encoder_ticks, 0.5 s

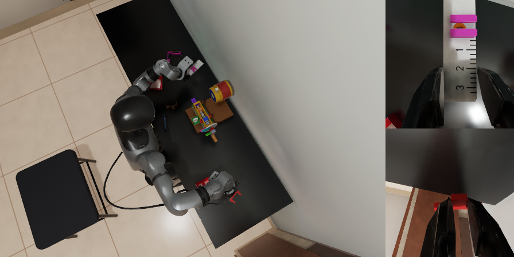R joints -71 -103 72 0 -10 -15 67, 246 -371 161, 16 -34 -93, 91 41 0, 15. L joints -37 45 9 4 -105 73 80, 334 261 91, 53 20 -83, 34 -94 -1, 35. Camera 87 -322 1257, 12 25 -96, 90 -44 0
1245,872,2873,2049,1930,1877,2809,15,1624,2560,2148,2089,852,2879,2953,35

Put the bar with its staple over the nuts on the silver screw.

1183,869,2823,2096,2012,1823,2923,0,1656,2628,2126,2043,792,2900,2900,0
